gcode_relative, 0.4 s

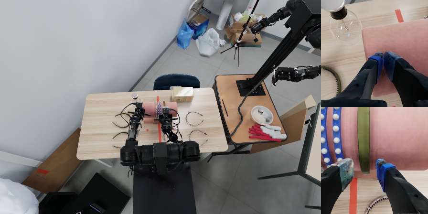R 346 -55 191, 77 -1 -64, -1 -100 0, 24. L 394 116 213, 78 -17 -60, -21 -98 0, 1. Camera -179 3 1316, 46 -2 -89, -6 -100 -1

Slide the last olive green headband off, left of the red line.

T1 G91 G1 X3.2 Y0.4 Z-2.6 A0.0 B0.0 C0.0 S23.2
T2 G91 G1 X0.0 Y0.0 Z0.0 A0.2 B-0.2 C0.0 S2.0
